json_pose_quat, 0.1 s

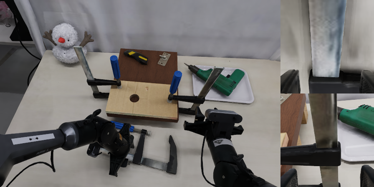R 356 -220 160, 92 4 -40, 3 -100 -3, 49. L 224 23 39, -3 -29 -96, 99 -13 0, 51. Camera 90 -34 664, 53 6 -85, 11 -99 0
{"right": {"position": [0.356, -0.220, 0.160], "rotation": [0.022, -0.837, -0.003, -0.547], "gripper": 0.049}, "left": {"position": [0.224, 0.023, 0.039], "rotation": [0.098, 0.743, 0.653, -0.109], "gripper": 0.051}}

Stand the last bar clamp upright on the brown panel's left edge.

{"right": {"rotation": [0.022, -0.837, -0.004, -0.547], "gripper": 0.050}, "left": {"position": [0.223, 0.025, 0.016], "rotation": [0.094, 0.748, 0.648, -0.108], "gripper": 0.050}}
